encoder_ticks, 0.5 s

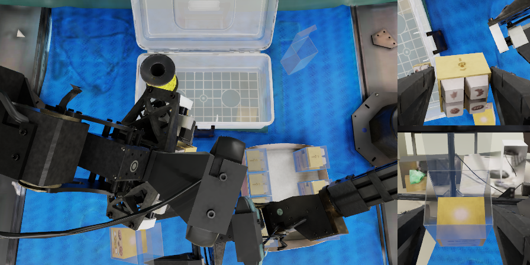R joints 29 23 20 26 -54 -18, -215 82 225, -13 98 12, 99 13 -1, 50. L joints -17 2 -10 9 78 1, -97 36 299, 6 -36 -93, -94 29 -17, 43. Camera -138 10 678, 20 0 -98, 1 -100 0
2375,2312,2280,2341,1436,1846,50,1854,2076,1935,2154,2936,2062,43

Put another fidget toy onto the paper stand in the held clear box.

2375,2312,2280,2341,1436,1846,40,1714,2133,1880,2169,2875,1631,32
